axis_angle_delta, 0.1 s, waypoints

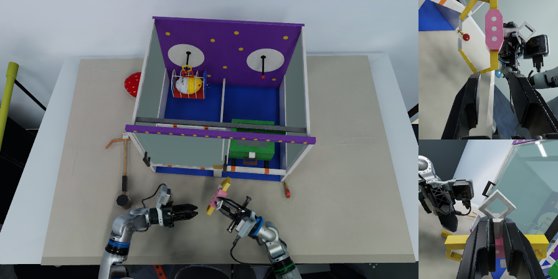R 250 -30 158, 49 84 26, 69 -55 47, 13. L 234 46 115, 10 -99 -5, -60 -10 79, 31. Camera 75 -10 1044, 39 1 -92, -2 -100 -1

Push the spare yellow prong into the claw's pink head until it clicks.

right position: 0.1 -0.9 0.9; rotation: 0.85 0.29 -0.44 0.1; gripper: 0.0
left position: 0.0 1.6 0.8; rotation: 0.43 -0.69 0.58 6.1; gripper: 3.2
